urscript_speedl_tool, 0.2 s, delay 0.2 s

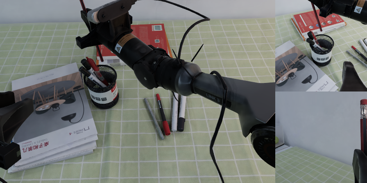R -128 308 477, -67 -6 74, 74 6 67, 6. L -174 251 181, 37 42 83, 91 0 -40, 26. Camera 558, -2 78 62, 100 3 0

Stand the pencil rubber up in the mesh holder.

speedl(in_tool([-0.094, -0.002, -0.045, 0.00, 0.00, 0.00]), a=5) # right
rq_move(251) # right
speedl(in_tool([0.000, 0.000, 0.000, 0.00, 0.00, 0.00]), a=5) # left
rq_move(186) # left
